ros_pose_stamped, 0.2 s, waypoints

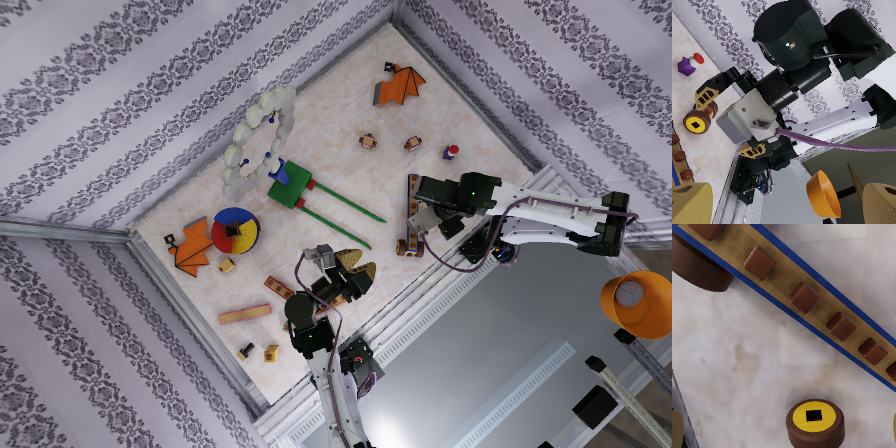R 172 -179 114, -6 8 -99, 99 -11 -7, 91. L 214 60 267, -5 -100 -3, -53 0 85, 66. Camera 259 98 950, 9 -6 -99, -65 -76 -1
right_pose: {position: {x: 0.1716, y: -0.1787, z: 0.1145}, orientation: {x: -0.747, y: -0.663, z: -0.006, w: 0.051}}
right_gripper: {position: 0.0915}
left_pose: {position: {x: 0.2142, y: 0.0595, z: 0.2665}, orientation: {x: 0.685, y: -0.218, z: 0.175, w: 0.673}}
left_gripper: {position: 0.0659}

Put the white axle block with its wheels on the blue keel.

right_pose: {position: {x: 0.1763, y: -0.2025, z: 0.1204}, orientation: {x: -0.830, y: -0.558, z: -0.008, w: 0.031}}
right_gripper: {position: 0.0924}
left_pose: {position: {x: 0.2145, y: 0.0595, z: 0.2667}, orientation: {x: 0.685, y: -0.218, z: 0.176, w: 0.673}}
left_gripper: {position: 0.0664}
